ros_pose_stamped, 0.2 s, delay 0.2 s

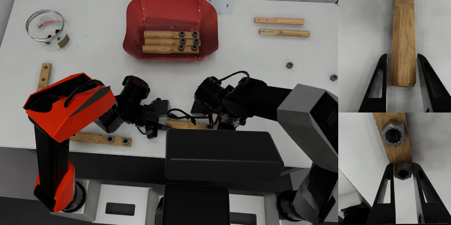R 205 -118 32, 0 0 -100, 96 -30 0, 19. L 218 35 15, -4 -87 -50, -100 4 0, 32. Camera -41 48 800, 35 0 -94, 4 -100 1
right_pose: {position: {x: 0.2050, y: -0.1180, z: 0.0325}, orientation: {x: -0.805, y: -0.594, z: -0.001, w: 0.002}}
right_gripper: {position: 0.0190}
left_pose: {position: {x: 0.2181, y: 0.0347, z: 0.0147}, orientation: {x: 0.600, y: -0.624, z: 0.345, w: 0.362}}
left_gripper: {position: 0.0325}

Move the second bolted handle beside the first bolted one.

right_pose: {position: {x: 0.2046, y: -0.1178, z: 0.0316}, orientation: {x: -0.950, y: -0.311, z: -0.004, w: 0.001}}
right_gripper: {position: 0.0156}
left_pose: {position: {x: 0.2183, y: 0.0347, z: 0.0145}, orientation: {x: 0.600, y: -0.624, z: 0.345, w: 0.362}}
left_gripper: {position: 0.0318}
